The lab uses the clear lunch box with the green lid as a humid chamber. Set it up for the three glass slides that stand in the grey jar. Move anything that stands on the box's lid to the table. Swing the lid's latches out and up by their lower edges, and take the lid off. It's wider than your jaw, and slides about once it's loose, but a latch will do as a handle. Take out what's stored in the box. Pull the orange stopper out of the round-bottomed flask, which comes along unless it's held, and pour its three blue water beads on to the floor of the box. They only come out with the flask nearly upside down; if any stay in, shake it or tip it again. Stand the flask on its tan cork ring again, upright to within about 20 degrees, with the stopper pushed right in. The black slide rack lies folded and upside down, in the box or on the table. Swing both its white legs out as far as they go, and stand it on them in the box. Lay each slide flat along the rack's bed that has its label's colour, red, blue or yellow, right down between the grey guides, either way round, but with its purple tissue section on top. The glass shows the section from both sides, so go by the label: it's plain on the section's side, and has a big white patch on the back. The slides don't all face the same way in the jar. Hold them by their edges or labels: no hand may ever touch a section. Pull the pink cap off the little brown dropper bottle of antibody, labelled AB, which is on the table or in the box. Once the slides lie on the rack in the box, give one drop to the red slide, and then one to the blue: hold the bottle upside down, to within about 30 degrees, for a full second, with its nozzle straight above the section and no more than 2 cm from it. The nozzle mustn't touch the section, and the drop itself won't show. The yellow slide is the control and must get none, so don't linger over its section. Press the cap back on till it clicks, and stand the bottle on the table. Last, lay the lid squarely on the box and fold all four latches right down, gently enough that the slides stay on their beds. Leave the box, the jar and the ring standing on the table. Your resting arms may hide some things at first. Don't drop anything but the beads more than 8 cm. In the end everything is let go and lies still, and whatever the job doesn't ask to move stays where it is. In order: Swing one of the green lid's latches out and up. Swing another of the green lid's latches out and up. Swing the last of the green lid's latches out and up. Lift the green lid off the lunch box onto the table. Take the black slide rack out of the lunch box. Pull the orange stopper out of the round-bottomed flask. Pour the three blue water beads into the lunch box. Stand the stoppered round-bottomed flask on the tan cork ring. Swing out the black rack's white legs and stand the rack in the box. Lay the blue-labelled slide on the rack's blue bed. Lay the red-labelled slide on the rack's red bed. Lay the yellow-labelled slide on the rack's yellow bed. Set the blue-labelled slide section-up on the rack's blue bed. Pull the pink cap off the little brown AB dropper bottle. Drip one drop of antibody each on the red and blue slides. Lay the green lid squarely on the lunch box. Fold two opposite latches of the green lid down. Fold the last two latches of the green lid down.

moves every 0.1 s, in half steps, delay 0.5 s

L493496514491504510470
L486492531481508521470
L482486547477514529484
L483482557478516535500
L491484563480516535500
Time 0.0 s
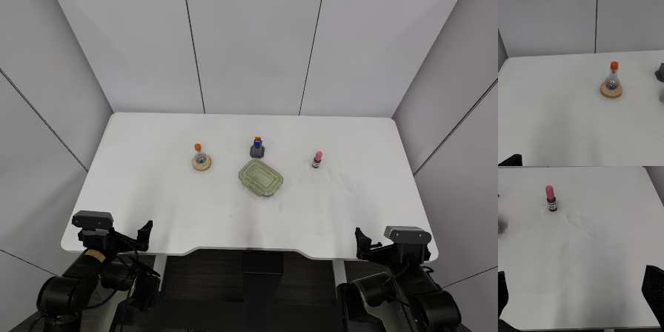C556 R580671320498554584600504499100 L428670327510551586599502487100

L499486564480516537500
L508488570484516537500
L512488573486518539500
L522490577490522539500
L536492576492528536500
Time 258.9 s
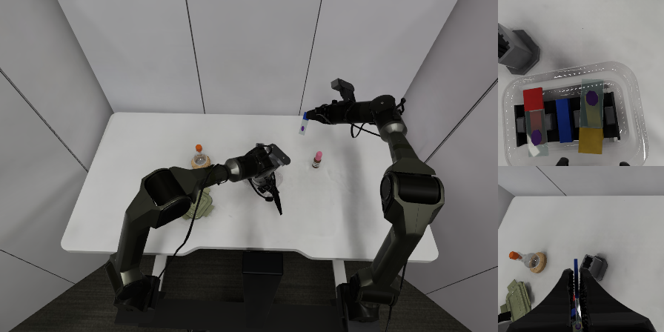C556 R546666411430554547571561535002 L511712375505594533567521428031

R520494509497512512498
R518494507497512512498
R518494507497512512498
R516494507497512510498
R516494507497512510498
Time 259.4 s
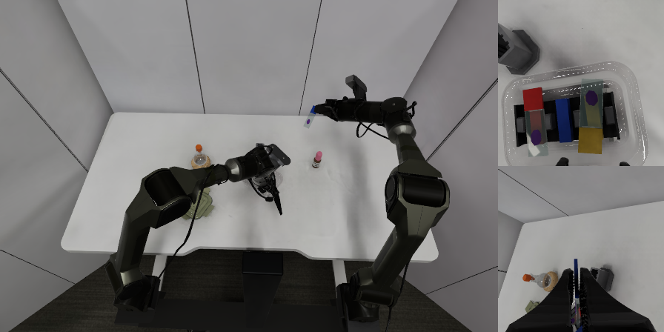C556 R552662413431547554567570524002 L511712375505594533566521428031

R514498505496510508498
R510500505496508506498
R506502504498506502498
R504504504
R502504504
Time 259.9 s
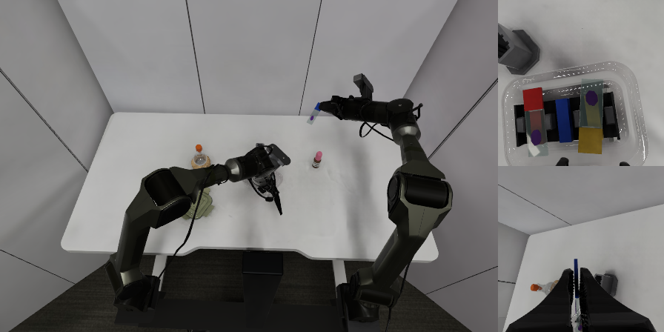C556 R555660414431543558563575519002 L511712375505594533566521428031

R502504502
R502504502
hold
hold
hold
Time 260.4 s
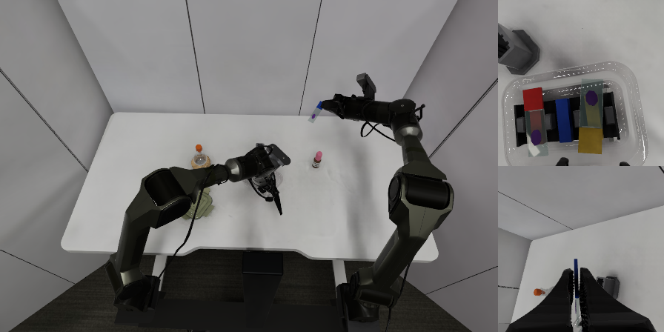C556 R556660415432542560562576517002 L511712375505594533566521428032

hold
L500514504
L500524508498498500500
L502524508
L503522512
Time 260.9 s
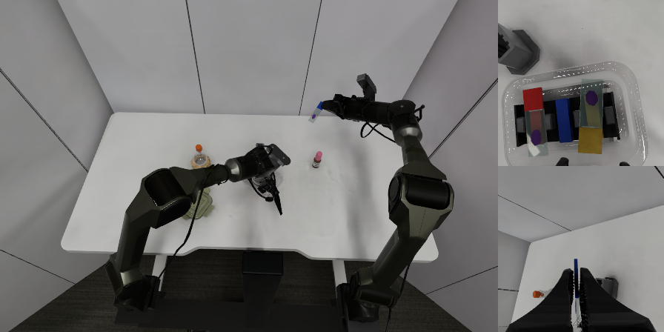C556 R557660415433543560562576516002 L511712375505594533566521428032

L503518514500496496500
L505516514500496494500
L505516514
L505514512
L505514512
L505514510
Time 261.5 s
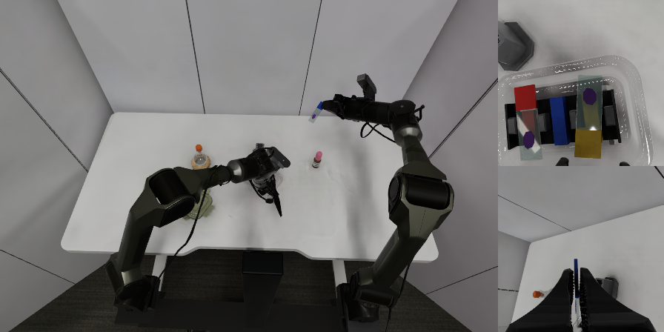C556 R557660415433543560562577516002 L511716375503595531566522428032

L505510510
L502506506
L502504504
L502504504
L502504504500500498478
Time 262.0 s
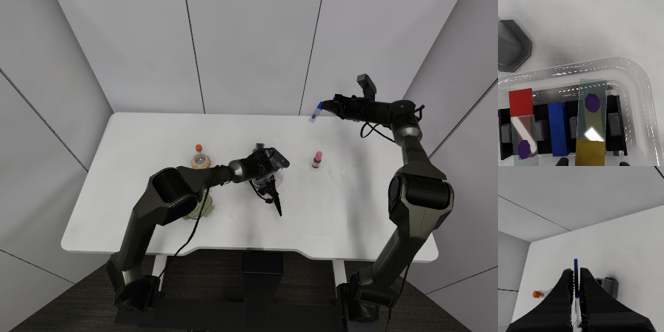C556 R557660415433543560562577516002 L511719377504595531567521429032

L500504504500500498478
L500502504502500498489
L500502502500500498489
L498502500500500500489
hold
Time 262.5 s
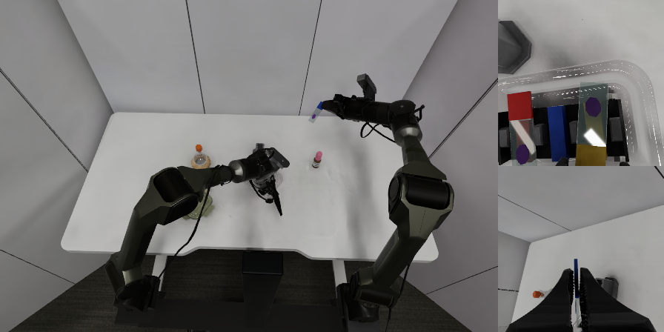C556 R557660415433543560562577516002 L511720377504595532568521429027

hold
hold
hold
L498494500500498500490
L498488498498496498490
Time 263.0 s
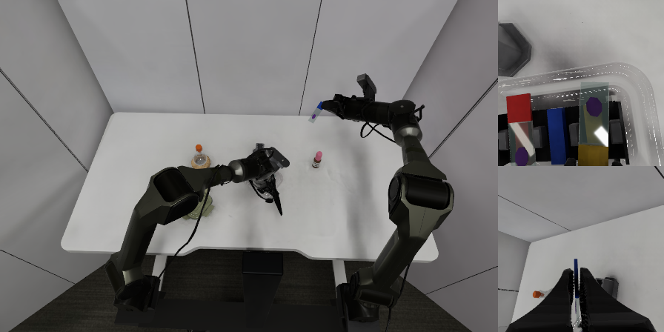C556 R557660415433543560562577516002 L512720378505595532568520429021

L500490498494492492490
L500490496489486487490
L504490492487482483490
L504490492487480481490
L504490492487480481490
L506490494487480481490
L506488496491486484490
L506488498495492490490
L504488498500496496490
L502488500
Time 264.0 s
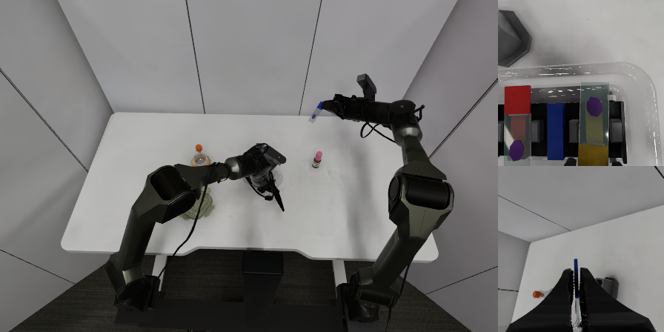C556 R557660415433543560562577516002 L512720377510596526575510435021

L502488500
L502488500
L502488500
L502492500
L500496500
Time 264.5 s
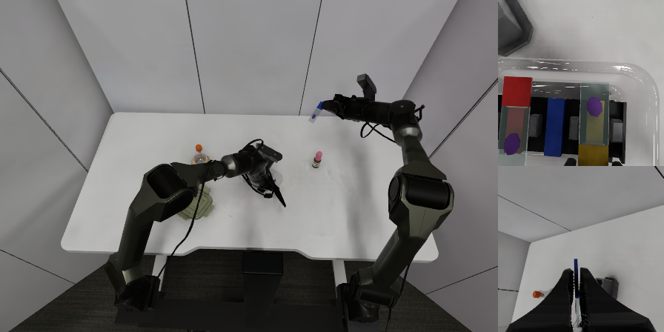C556 R557660415433543560562577516002 L512720376515596523580502441021

L500498498
hold
L502502496
L502506496
L502510496
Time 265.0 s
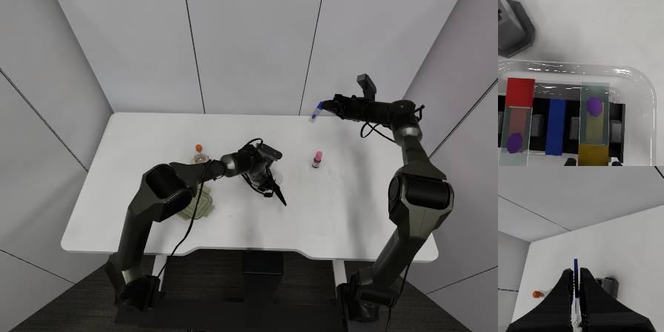C556 R557660415433543560562577516002 L513719377515596523581501441021

L502512496
L502512496
L504510498
L504508498
L506508500
L504508500
L504508500
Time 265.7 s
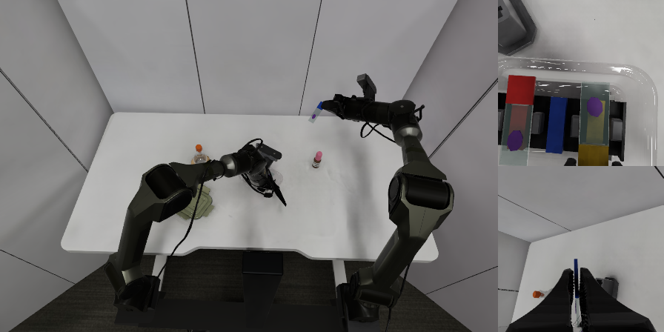C556 R557660415433543560562577516002 L512719376515596523581501442021

L504508498
L502506498
L502506498
L500504500
hold
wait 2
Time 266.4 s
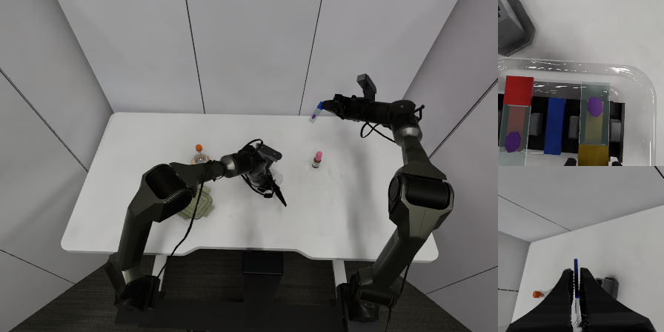C556 R557660415433543560562577516002 L513719376516596523581501442021

L500502500500500500514
L500500500500500500505
hold
hold
hold
hold
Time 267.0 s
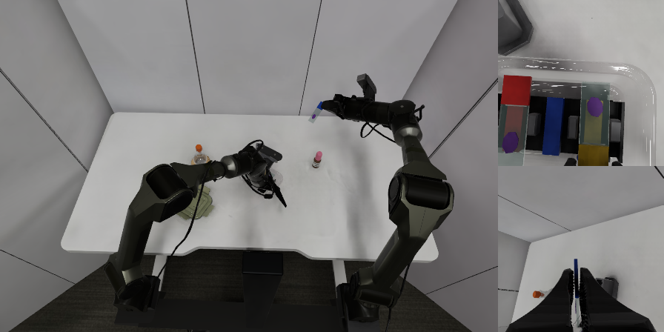C556 R557660415433543560562577516002 L513720376515596523581501441022

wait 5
L500488500
L500476500
L500460500
L500442500
L498422502502500492500
L498410504503498486500
L498434504503498488500
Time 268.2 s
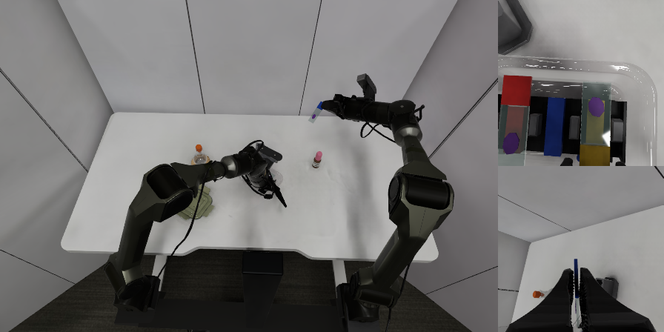C556 R557660415433543560562577516002 L513720376515596523581501441026

R474500495498494500498 L495434510505496482500
R447500491498488502498 L491426514507494474500
R445500491500486502498 L493432514507494474500
R435500485500484500498 L491430516511494471513
R427500482500482500498 L489432515511494473513
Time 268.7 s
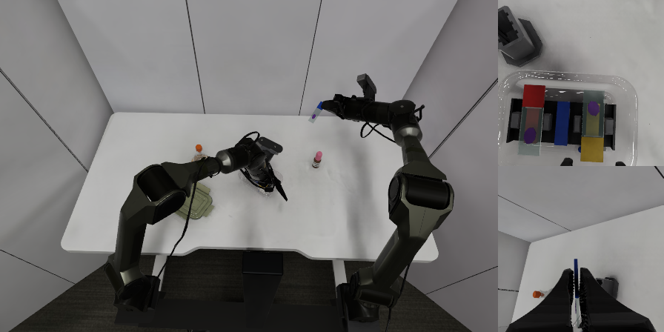C556 R557660415433543560562577516002 L513708377519595525581500442026

R419500478500480500498 L489430513513494471507
R439500483500486500498 L493446510509496480500
R439502481500486500498 L489444513509496480500
R433502477500484500498 L483440511511494477500
R424500472500480500498 L479430513513492473500
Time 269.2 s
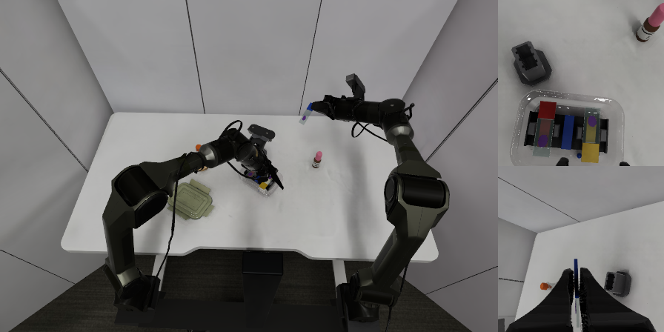C556 R547660413428542555561577520002 L512695379532589531583490445034

R441500477500484500498 L485444511511494479500
R445500477500486500498 L485444511511494479500
R445500475500486500498 L480446509511492479500
R445500475500486500498 L480444509511492479500
R449500477500486500498 L482448509511494481500
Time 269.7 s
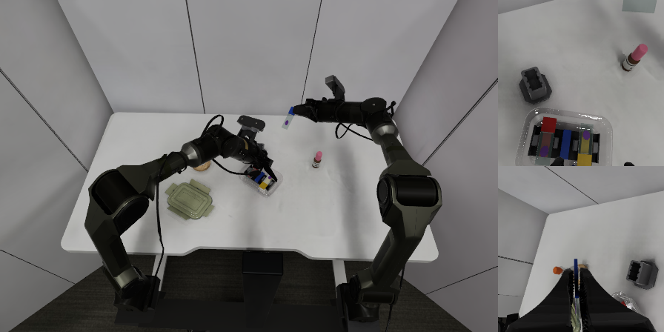C556 R532660409422542546558577527002 L510683381544581539582481446038

R463500482500490500498 L484460507509496486500
R471500485500492500498 L486466507507496490500
R475500487500494500498 L486470505507496490500
R477500487500494500498 L486472505505496490500
R479500489 L488476505506496492500
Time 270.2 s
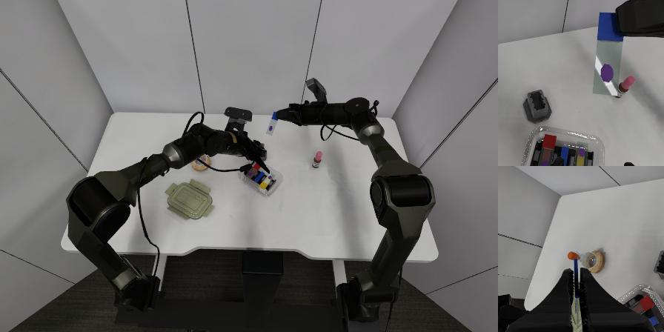C556 R520660404417542538554577533002 L508672383552572547582474448038

R482502491500494500498 L488476505506496492500
R484502491 L488476505506496492500
R484500491 L488476507506496492500
R488500495500496500498 L490480505504496494500
R492500496 L494486504504498496500
